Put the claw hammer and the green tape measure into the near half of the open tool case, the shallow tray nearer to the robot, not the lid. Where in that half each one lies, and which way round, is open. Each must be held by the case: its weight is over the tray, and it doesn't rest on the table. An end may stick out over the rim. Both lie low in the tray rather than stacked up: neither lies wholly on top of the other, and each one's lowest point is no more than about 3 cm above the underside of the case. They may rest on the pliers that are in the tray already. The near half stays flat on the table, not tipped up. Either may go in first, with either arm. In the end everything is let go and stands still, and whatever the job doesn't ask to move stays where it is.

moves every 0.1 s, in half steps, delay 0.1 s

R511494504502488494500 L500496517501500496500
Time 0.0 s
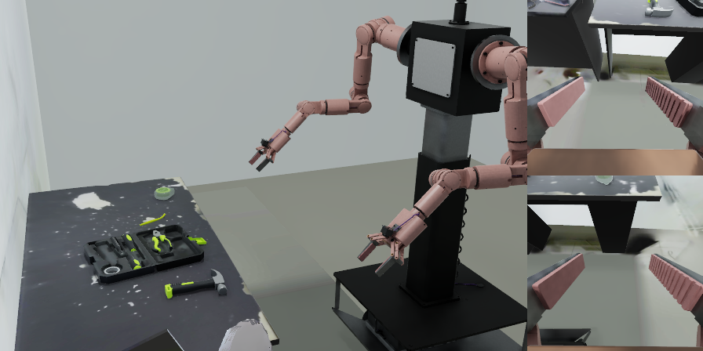C520 R490695815432569475466501594082e607637861 L571692601431566472462499592081e691637645 E500539

R518488513504478491500 L497490537503502493500
R530476522509460486500 L497484565507504488500
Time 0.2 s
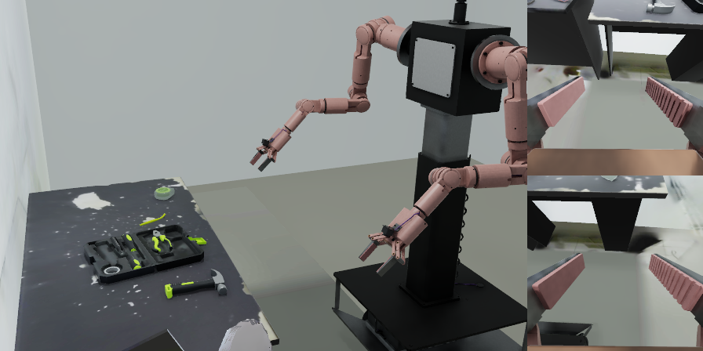C520 R492695814436571471460502592082e605636865 L572692603433568472461499592081e691637646 E500539

R543470527513444482500 L496478584508506484500
R550462536520434482500 L493472602508506479500
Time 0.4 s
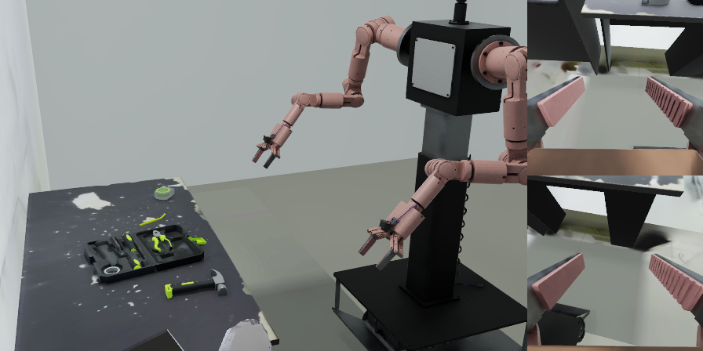C520 R497692815447576462444502583082e599632876 L573691610437573475462499593081e688637648 E500539

R555458540524430481500 L495470614509506476500
R552460539525434486500 L491466619510506478500
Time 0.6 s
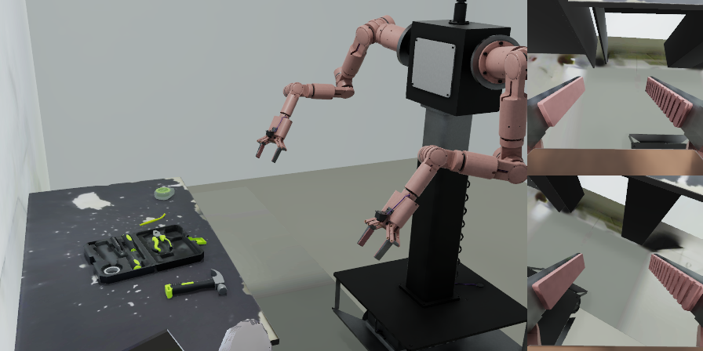C520 R505688819465583457424501565082e590625887 L574689621444580478464500593081e682638652 E500539

R545460534523438490500 L491466619510506478500
R537468527520450493500 L490468610508506479500
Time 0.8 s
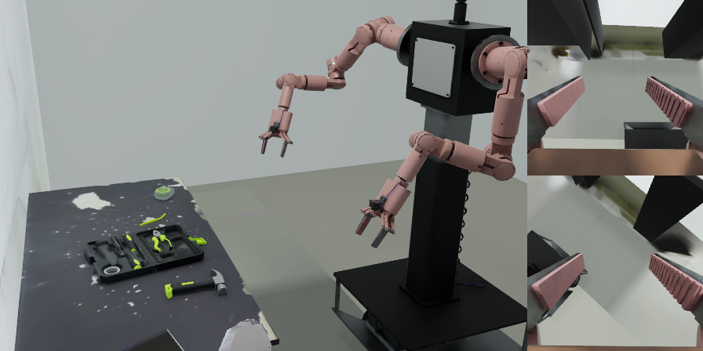C520 R512685823480589458410501544082e582618893 L574686633451586482465500594081e675637657 E500539

R524472520519460496500 L490470599507506481500
R516482515513472499500 L493474581506506483500
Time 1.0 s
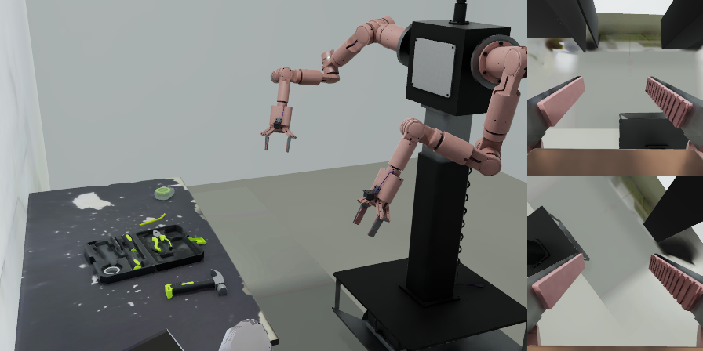C520 R516682825490592462404501527082e576613895 L574684644459590485467500594081e667635662 E500539

R505486510506484500500 L492478566505504487500e452482508
R500492506503492499500 L493484547503502493500e469490492
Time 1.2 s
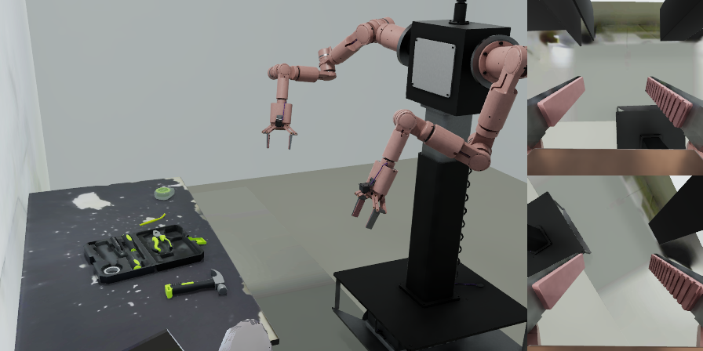C520 R518680826494593465402500517082e573610895 L574681652464593488468500595081e662633665 E500539

R495496502 L493488529501504496500
R494498500 L494494515
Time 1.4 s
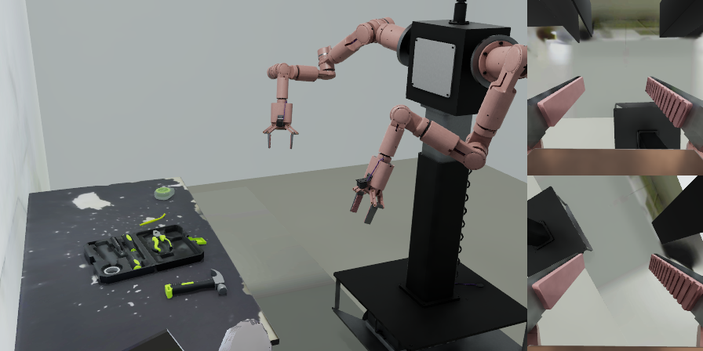C520 R519680827496594466401501515082e572609895 L574680656467594489468500595081e659632664 E500539

R493498502 L493496506
R493498502 L497498503
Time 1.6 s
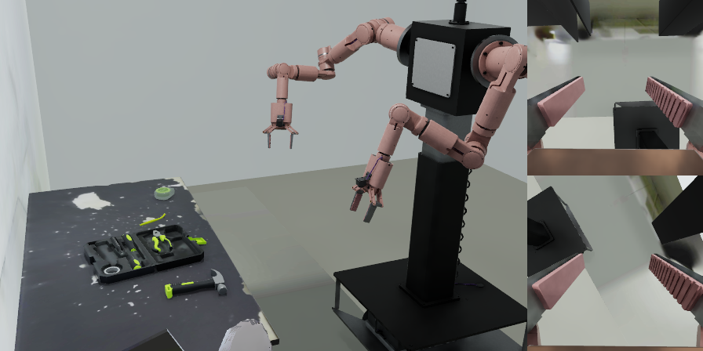C520 R519680827496594466401501515082e572609895 L573680657467594489469500595081e658631664 E500539

R493498502 L497498503
R496498500 L494498504
L497498503
hold
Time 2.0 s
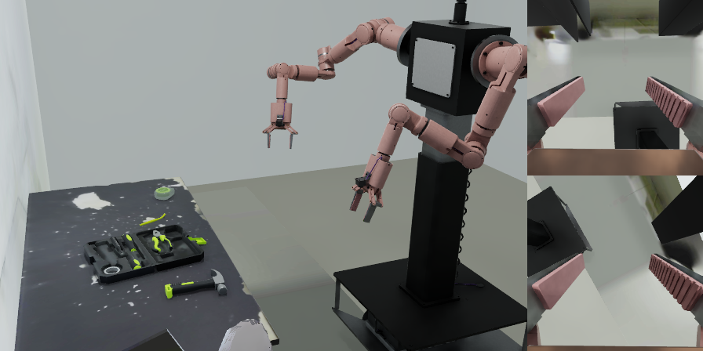C520 R518680827496594466401501515082e572609895 L573680657467594489469500595081e658631664 E500539

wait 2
B505500500
B510501500
B514501500
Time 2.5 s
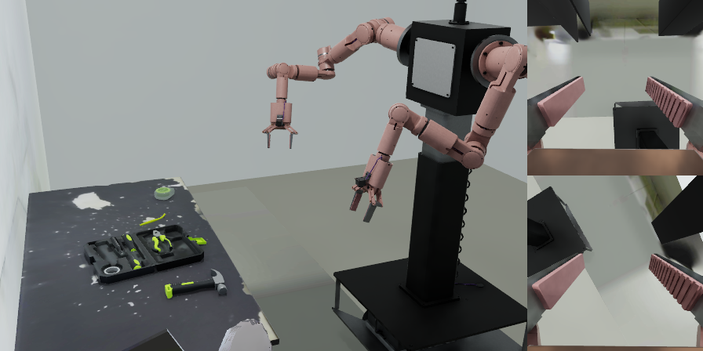C520 R518680827496594466401501515082e572609895 L573680657467594489469500595081e657631664 E500539

B518501500
B519502500
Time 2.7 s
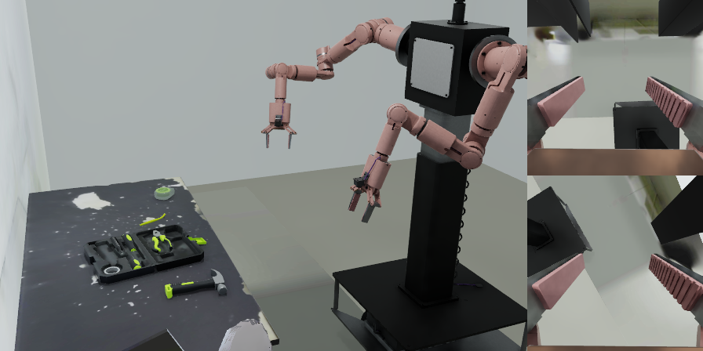C520 R516680826496594466401501515082e570609894 L571680656467594489469500595081e656631664 E500539

B519502500
B519503500
